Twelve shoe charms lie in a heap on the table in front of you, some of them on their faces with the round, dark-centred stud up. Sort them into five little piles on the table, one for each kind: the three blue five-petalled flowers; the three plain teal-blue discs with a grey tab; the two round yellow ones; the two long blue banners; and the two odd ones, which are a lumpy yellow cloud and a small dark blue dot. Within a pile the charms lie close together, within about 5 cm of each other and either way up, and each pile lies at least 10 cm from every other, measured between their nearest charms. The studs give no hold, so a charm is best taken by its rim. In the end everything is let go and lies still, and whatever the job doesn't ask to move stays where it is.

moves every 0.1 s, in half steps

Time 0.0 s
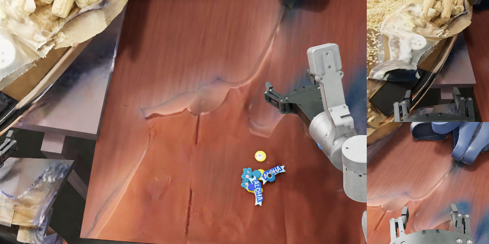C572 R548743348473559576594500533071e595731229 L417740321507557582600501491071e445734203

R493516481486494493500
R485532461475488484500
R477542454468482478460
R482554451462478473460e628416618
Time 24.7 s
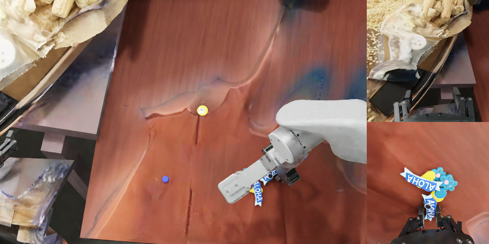C572 R549788316500600500441500580018e609672293 L417740321507557582600501491071e445734203

R502464502
R500454502
R498468504
R500486504
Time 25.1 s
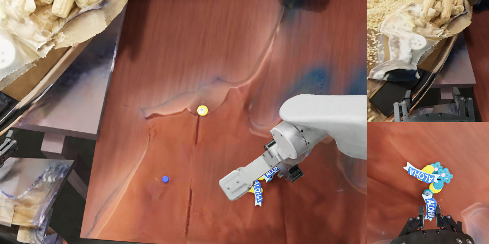C572 R549782316500600500441500580018e611669292 L417740321507557582600501491071e445734203

hold
hold
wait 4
R527496494500490500500
R555490488500480500500
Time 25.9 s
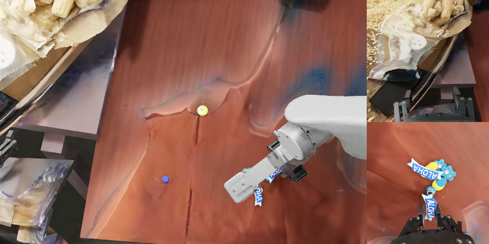C572 R552781315500600500436500577018e614668290 L417740321507557582600501491071e445734203

R590488481500472498500
R606488476500464500500
R612504472498464500500
R608518474500466500500
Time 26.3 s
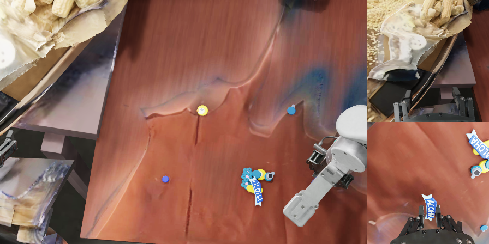C572 R573781311500600500418500558018e626664279 L417740321507557582600501491071e445734203

R571536483500474500500e535518456
R537546489498482500500e511528485
R511538493498490500500
R504524494
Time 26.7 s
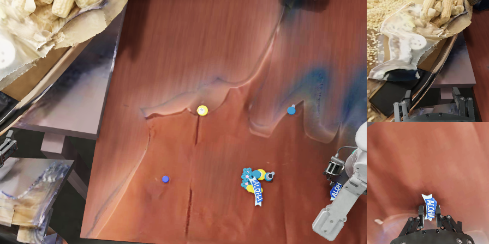C572 R580787309500600500412501548018e629666275 L417740321507557582600501491071e445734203

R498510500500500500514
R500504500500500500508
R498502500500500500505
hold
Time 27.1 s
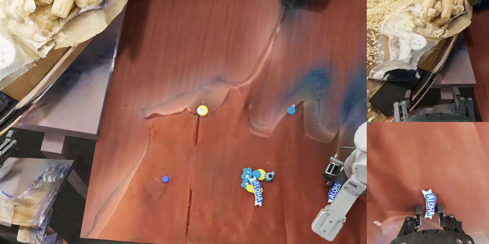C572 R580788309501600500412501548027e629667275 L417740321507557582600501491071e445734203

hold
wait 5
R500486500
R500474500
R476458504500522500500
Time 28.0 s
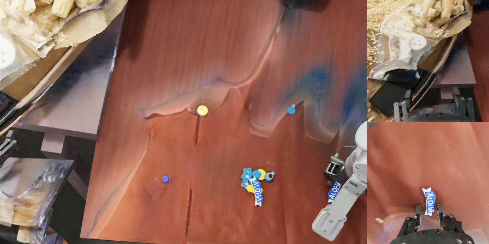C572 R579785309501600499414501551027e629666275 L417740321507557582600501491071e445734203

R453450509502542500500
R415462516502556502500
R393476516500566502500
R387496516500564500500
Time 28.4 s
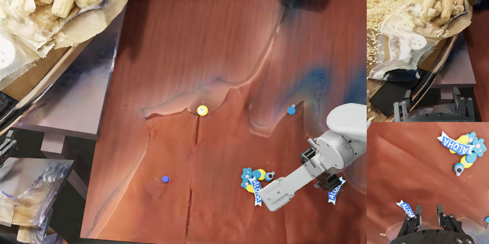C572 R562779312500600500445501583027e623668281 L417740321507557582600501491071e445734203

R393510514502562500500e438556552
R415520508500550500500e449560534
R434524501498540502500
R468516502498520500500
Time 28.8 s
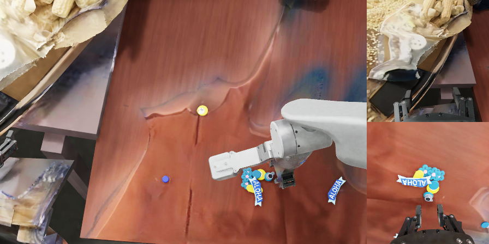C572 R547782314500600500475500597027e614677289 L417740321507557582600501491071e445734203

R488506499
hold
hold
hold
R500512500
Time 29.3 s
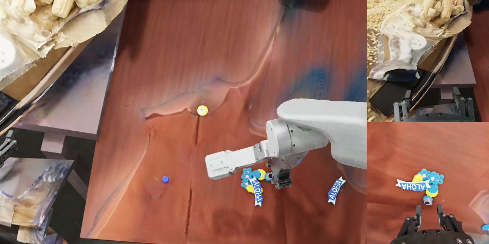C572 R546782314501600500476501597027e613678289 L417740321507557582600501491071e445734203

R500522500
R500528500
R500528498
R502520498
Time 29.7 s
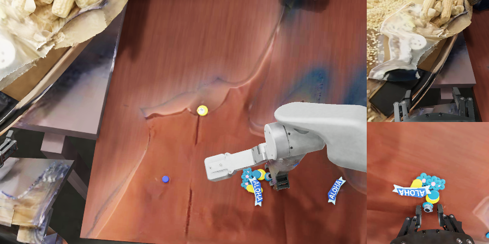C572 R546787314500600499476501597027e611681289 L417740321507557582600501491071e445734203

R502512498
R500506500
R500506500
R500506500
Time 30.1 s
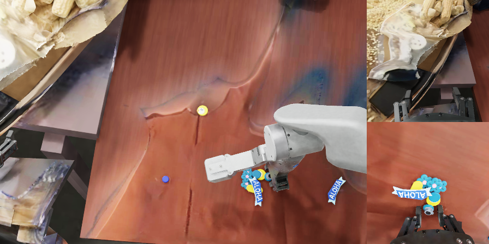C572 R546789314501600499476501597027e611681289 L417740321507557582600501491071e445734203

R500506500
R500504500502500500482
R500504500500500500483
R502502496498500500489
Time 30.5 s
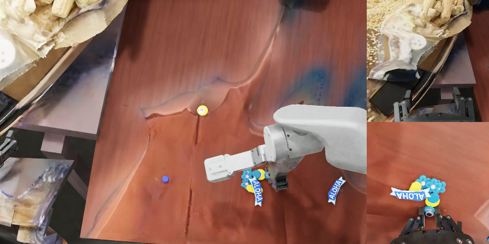C572 R546789314500600500476500597017e611682289 L417740321507557582600501491071e445734203

R502502498500500500493
R502502498500500500493
R502502498500500500493
R502490498
R502480498
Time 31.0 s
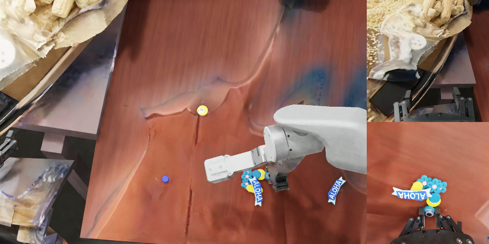C572 R546788314500600500476500597017e611681289 L417740321507557582600501491071e445734203

R502464500
R502454502
R500468504
R500486504
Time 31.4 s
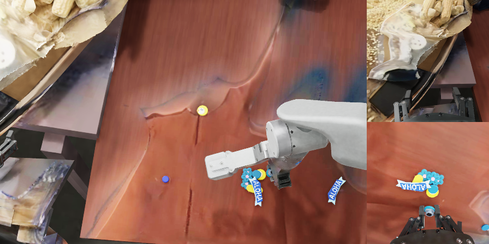C572 R546782314500600500476500597017e613678289 L417740321507557582600501491071e445734203

hold
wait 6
R508496533500506500490
R513490565500514500490
R516486607502522500490
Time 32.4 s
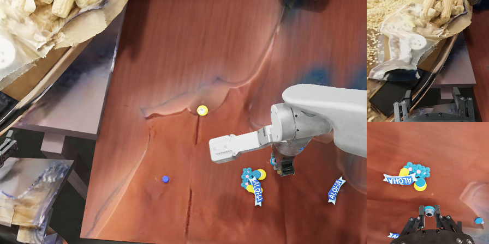C572 R549781322501600499483501599017e611677290 L417740321507557582600501491071e445734203

R519488628502526500490
R522500636502528500490
R521514628502526500490
R514534587502522500490
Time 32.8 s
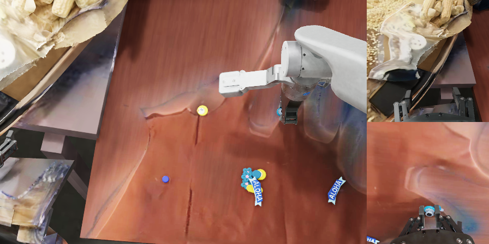C572 R553781347500600500501500600017e603679295 L417740321507557582600501491071e445734203

R507552547500516500490
R501544514498508500490
R500526502
R498510500500500500514
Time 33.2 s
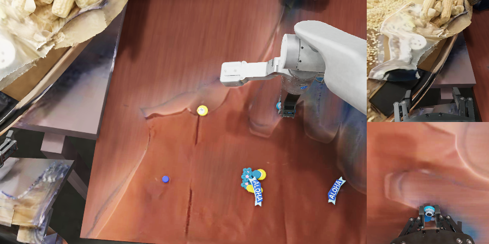C572 R554788351500600500507500600017e598683296 L417740321507557582600501491071e445734203

R498504500500498500507
R496502500500498500505
hold
hold
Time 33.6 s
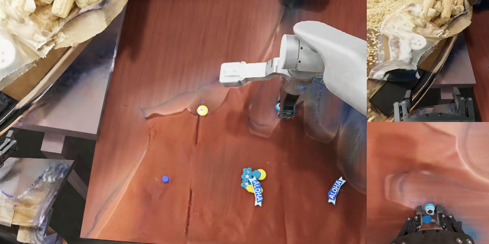C572 R553788351500600500506500600024e598683296 L417740321507557582600501491071e445734203

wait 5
R500488500
R500474500
R494460475502526500506
R488452447502550500506
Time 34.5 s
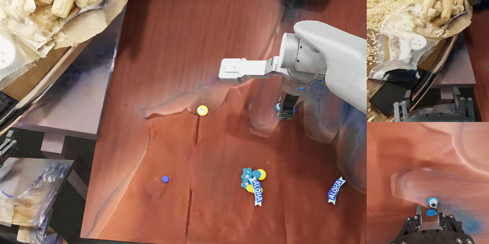C572 R553783347501600500519500598027e601681295 L417740321507557582600501491071e445734203

R473464408500568502505
R466478387500578502500
R468490365498586500500e540490477
R474490342496604496500e542486477
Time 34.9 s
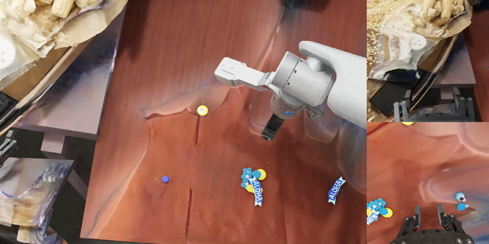C572 R544780336494600503551501586029e608682291 L417740321507557582600501491071e445734203

R478498310493622491500e540498473
R490506279485640487500e538512469
R515516268476640478500e532522470
R541526266468634472500e524530472
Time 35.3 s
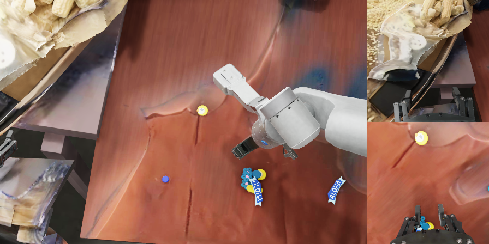C572 R532780324485598512583506556029e611683289 L417740321507557582600501491071e445734203

R561524300464602469500e518526477
R559518350470558474500e511516485
R522506443489512489500
hold
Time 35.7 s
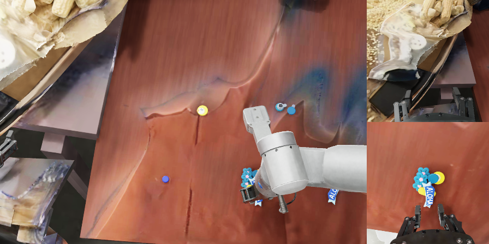C572 R540783301500600500597500524029e613686286 L417740321507557582600501491071e445734203

hold
hold
hold
R500510500
R500522500
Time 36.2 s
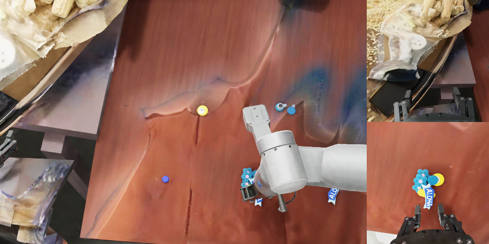C572 R540783302500600500597500524029e612686287 L417740321507557582600501491071e445734203

R500530496
R500530496
R500522496
R500514496
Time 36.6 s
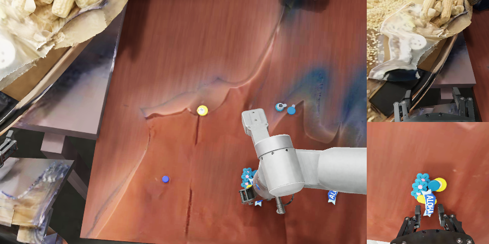C572 R540788302500600500597500524029e611688287 L417740321507557582600501491071e445734203

R500508496500500502495
R500508498500500502495
R502504498498500500481
R502502498498500500484
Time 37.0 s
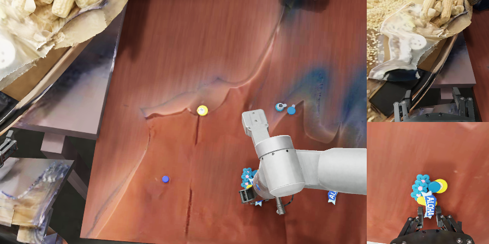C572 R540789302499600500597501524019e611689286 L417740321507557582600501491071e445734203

R500502498500500500489
R500502498500500500493
R500502498500500500493
R500502496500500500493
R500490496
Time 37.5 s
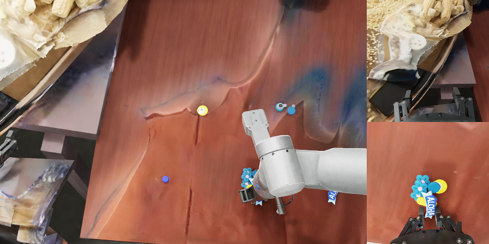C572 R540789302499600500597501524018e612688286 L417740321507557582600501491071e445734203

R500480496
R502464500
R500454504
R500468504
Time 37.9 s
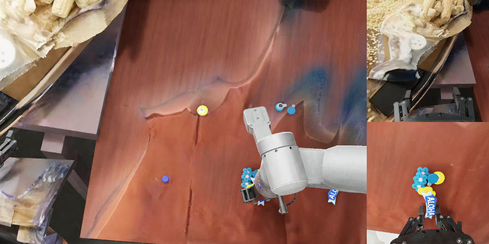C572 R540783301500600500597500523018e613686286 L417740321507557582600501491071e445734203

R500488504
hold
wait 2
R514498505500476500490
R525496508500454500490
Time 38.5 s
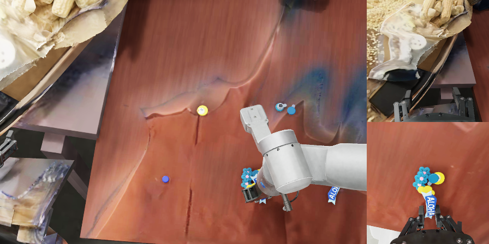C572 R541782302499600500594501535018e614684286 L417740321507557582600501491071e445734203

R539492515500432498490
R547492517500416498490
R553492520500408500490
R559494518498406500490
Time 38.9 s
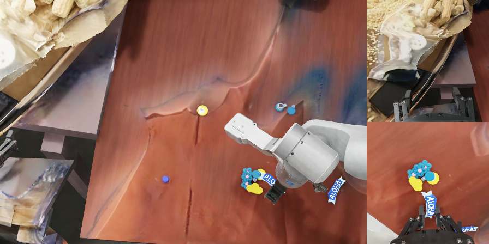C572 R549780306498600501559500581018e618679284 L417740321507557582600501491071e445734203

R563492517498398498490
R575492518498384494490e505392516
R591494519499364492490e501380518
R609494518499348488490e504388506
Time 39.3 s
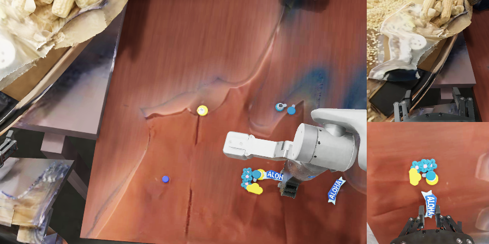C572 R552780311492600503514498599017e620670284 L417740321507557582600501491071e445734203

R625500515499338482490e510410495
R637508512498332478490e517436485
R632522508498340476490e515466485
R618534505500356478490e511490489
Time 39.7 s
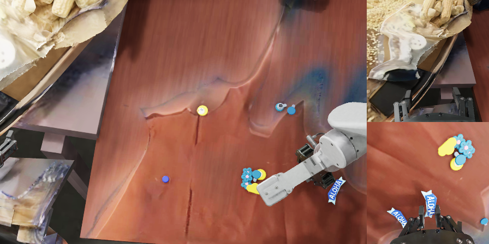C572 R565782314495600502432496573017e621662284 L417740321507557582600501491071e445734203

R582538502499394484490
R538532497497436492490
R506522498498472498490e504526496
R502516498500494500490e513534487
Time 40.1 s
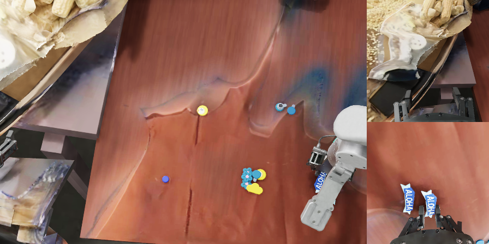C572 R573787315500600501408500540017e621664284 L417740321507557582600501491071e445734203

R502512494498502502514
R502506496498500500507
R500502500500500500505
R500500498
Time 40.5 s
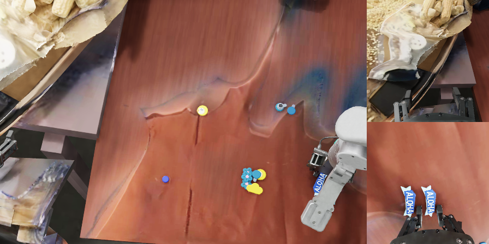C572 R573788314500600500409500540025e623666283 L417740321507557582600501491071e445734203

hold
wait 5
R500488500
R500474500
R472458494500490500521
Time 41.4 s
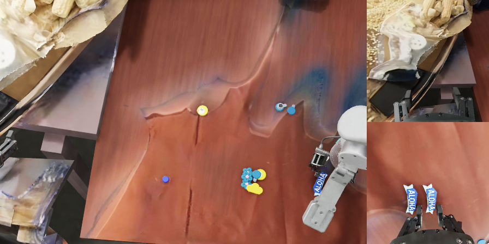C572 R573785313500600500408501539028e623665282 L417740321507557582600501491071e445734203

R447450488500480500520
R407462479502470500514e474506526
R386478472502466500500e453518543
R379498461498464502500
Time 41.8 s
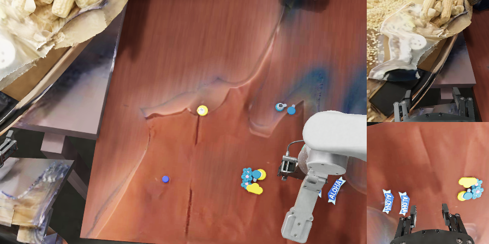C572 R555779309501600501402500520044e617665287 L417740321507557582600501491071e445734203

R386510464498466502500
R412518473500472500500
R431522479500478500500
R467516490500490500500
